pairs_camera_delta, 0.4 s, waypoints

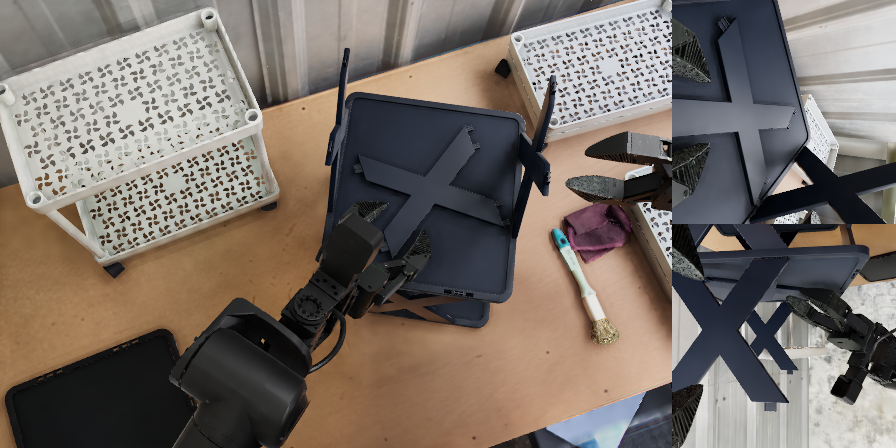R 280 -74 954, -99 -14 8, -3 -34 -94, 91. L 88 -5 1015, 52 -50 70, 80 57 -20, 57. Camera 1131, 0 -33 -95

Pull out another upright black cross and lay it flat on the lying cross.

R: position x=-2 y=+1 z=+3 rotation rx=+0.6 ry=-1.6 rz=+0.6 grip=+1 | L: position x=-1 y=+4 z=+6 rotation rx=-0.4 ry=-0.1 rz=-0.1 grip=+2
